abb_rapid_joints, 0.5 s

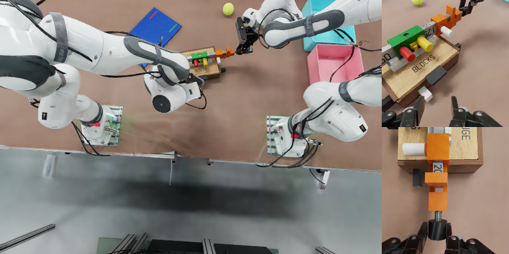R joints -51 25 80 -141 -27 146 -53, 400 -225 121, -4 22 -98, 97 23 1, 27. L joints -92 4 14 -142 81 153 -122, 167 4 141, 58 -34 -74, -50 -87 0, 40. Camera -246 9 1035, 22 1 -98, 6 -100 0
T_ROB_R: MoveAbsJ [-51.1,25.4,80.0,-141.0,-26.8,146.4,-53.4], vmax, fine, tool0;
T_ROB_R: g_MoveTo 27.0;
T_ROB_L: MoveAbsJ [-91.7,3.7,14.0,-142.3,80.8,152.6,-121.7], vmax, fine, tool0;
T_ROB_L: g_MoveTo 39.7;

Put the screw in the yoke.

T_ROB_R: MoveAbsJ [-50.9,25.8,80.1,-140.8,-26.3,146.1,-53.8], vmax, fine, tool0;
T_ROB_R: g_MoveTo 46.3;
T_ROB_L: g_MoveTo 40.4;
